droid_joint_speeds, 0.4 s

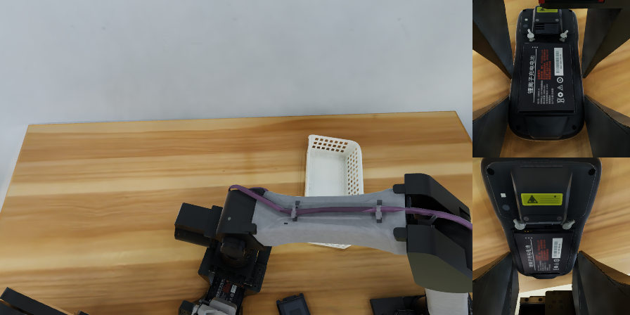R joints 72 121 90 -60 -2 95, 83 59 33, -4 0 -100, -39 -92 1, 67. L joints -115 100 33 -26 -73 -93, 48 74 18, 87 -39 -30, -40 -91 1, 72. Camera -52 85 725, 52 -8 -85, -8 -100 4

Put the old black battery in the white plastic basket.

[0.00, 0.00, 0.00, 0.00, 0.00, 0.00, 0.69, 0.01, 0.00, 0.00, 0.02, 0.00, 0.02, 0.65]
